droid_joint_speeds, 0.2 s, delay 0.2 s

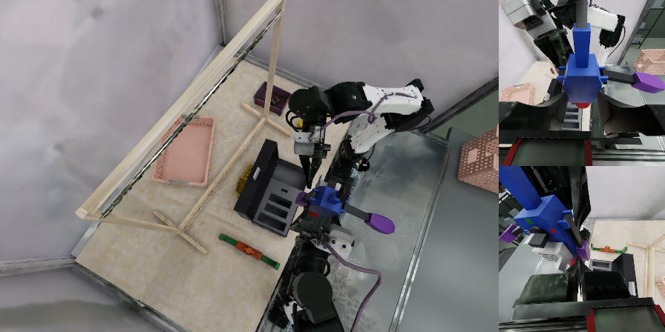R joints 38 82 98 -52 -69 -19, 140 4 388, -34 91 -21, 92 29 -25, 0. L joints -44 50 78 -35 40 4, 92 65 420, 10 -99 -7, -99 -10 -2, 62. Camera 206 209 1007, 14 -27 -95, -89 -46 0

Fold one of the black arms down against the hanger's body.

[-0.23, -0.78, -0.74, 0.77, -0.08, 0.49, 1.00, 0.03, 0.02, -0.01, 0.02, 0.08, -0.01, 0.76]
